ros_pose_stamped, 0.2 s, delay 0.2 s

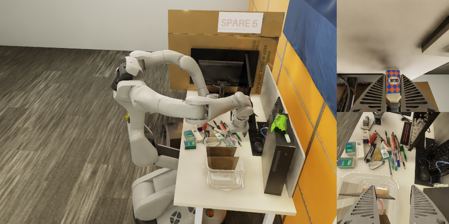R 268 -176 185, 15 40 -90, 98 -15 9, 94. L 279 411 31, 10 80 -59, -99 15 4, 38. Base. Camera -365 -1378 1245, 17 81 -56, 98 -20 0
right_pose: {position: {x: 0.2679, y: -0.1756, z: 0.1851}, orientation: {x: -0.734, y: -0.642, z: -0.193, w: 0.107}}
right_gripper: {position: 0.0941}
left_pose: {position: {x: 0.2793, y: 0.4110, z: 0.0307}, orientation: {x: -0.573, y: 0.682, z: 0.309, w: 0.331}}
left_gripper: {position: 0.0383}
base: {forward: 0.0000, left: 0.0000, turn_left: 0.000}

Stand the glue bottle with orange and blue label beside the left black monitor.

right_pose: {position: {x: 0.2679, y: -0.1755, z: 0.1851}, orientation: {x: -0.734, y: -0.642, z: -0.193, w: 0.108}}
right_gripper: {position: 0.0950}
left_pose: {position: {x: 0.2816, y: 0.4106, z: 0.0305}, orientation: {x: -0.571, y: 0.684, z: 0.308, w: 0.333}}
left_gripper: {position: 0.0279}
base: {forward: -0.0001, left: 0.0000, turn_left: -0.001}
